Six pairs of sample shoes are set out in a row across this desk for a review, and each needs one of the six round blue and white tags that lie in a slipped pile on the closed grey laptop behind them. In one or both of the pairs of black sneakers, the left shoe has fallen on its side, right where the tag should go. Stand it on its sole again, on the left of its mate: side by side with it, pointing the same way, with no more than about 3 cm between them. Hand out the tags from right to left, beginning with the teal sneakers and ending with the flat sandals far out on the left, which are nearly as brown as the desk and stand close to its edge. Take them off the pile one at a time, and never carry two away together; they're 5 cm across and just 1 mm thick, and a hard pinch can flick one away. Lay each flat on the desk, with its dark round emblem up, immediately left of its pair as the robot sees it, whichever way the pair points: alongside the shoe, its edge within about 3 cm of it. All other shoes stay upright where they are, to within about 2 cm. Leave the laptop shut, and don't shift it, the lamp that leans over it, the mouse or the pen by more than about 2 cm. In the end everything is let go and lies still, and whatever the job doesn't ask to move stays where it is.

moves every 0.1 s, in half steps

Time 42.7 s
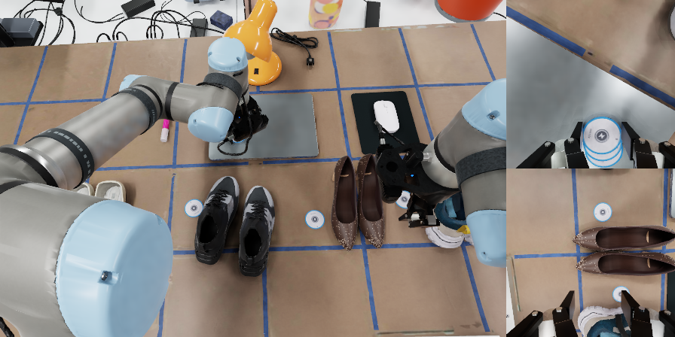C564 R567652303500600500502500600057 L483695369499600500413499450048

hold
L500490498
L498482498
L492462494
L486444494
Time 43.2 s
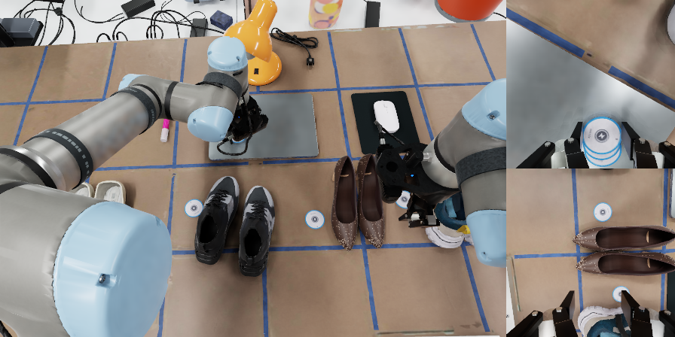C564 R567652303500600500502500600057 L483694369499600500413499450048

L484442494
L482446494
L486460494
L490474496
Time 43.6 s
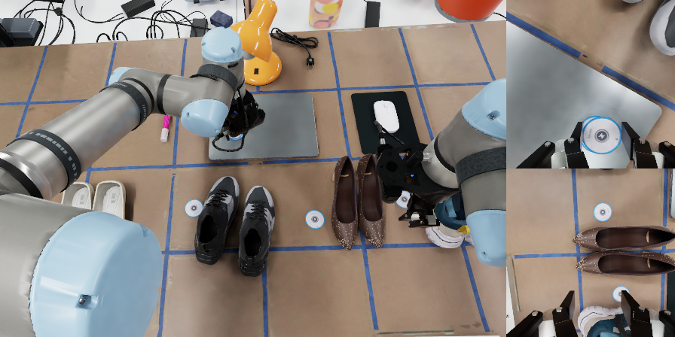C564 R567652303500600500502500600057 L481688368499600500413499450048

L494484496
L496490498
L498494500
L498494500
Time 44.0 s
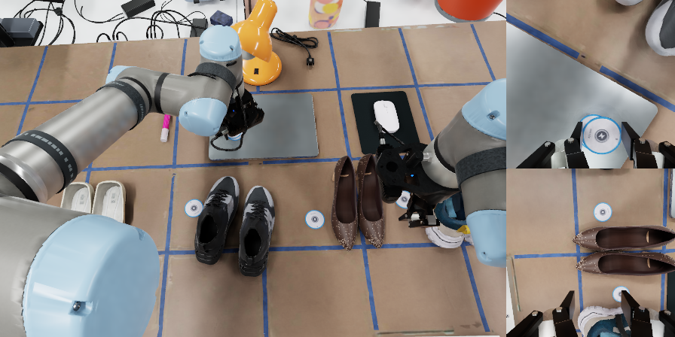C564 R567652303500600500502500600057 L480687368499600500413499450048

L498496500
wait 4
L490498496500504500500
L482498490500508500500
L453496477500522500500
L427494466500534500500
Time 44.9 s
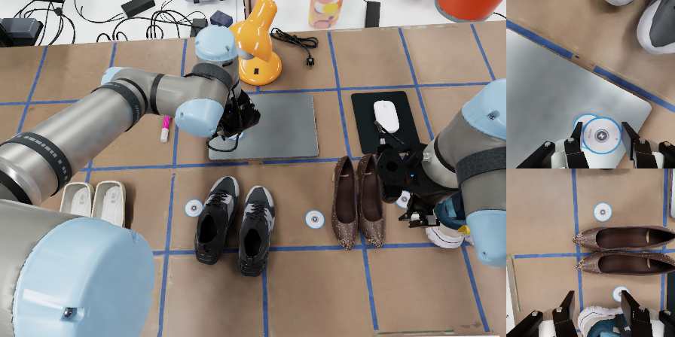C564 R567652303500600500502500600057 L478686366499600500411499454048

L391490451500550500500
L363486439500562500500
L344482430500570498500
L332480424500576498500
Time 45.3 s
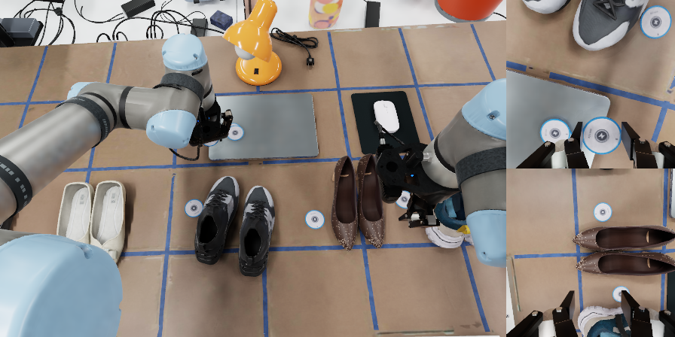C564 R567652303500600500502500600057 L462684360499600500403499476048

L328478422500578498500
L324478420500580500500
L322478420500580500500
L322478420500580500500
